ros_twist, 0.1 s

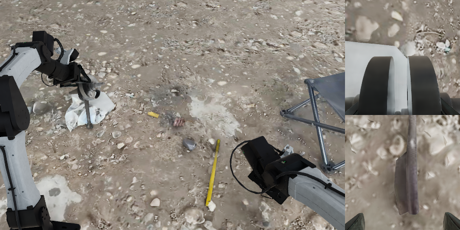R 202 -309 75, 37 -30 -88, -65 -76 -1, 63. L 509 368 117, 41 -40 -82, -1 -90 43, 49. Camera -132 -50 787, 61 7 -79, 11 -99 0

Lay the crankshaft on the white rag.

right_twist: {linear: {x: 0.011, y: -0.005, z: -0.024}, angular: {x: 0.01, y: 0.02, z: -0.01}}
right_gripper: {position: 0.062}
left_twist: {linear: {x: -0.006, y: -0.005, z: -0.041}, angular: {x: 0.02, y: 0.03, z: 0.00}}
left_gripper: {position: 0.006}
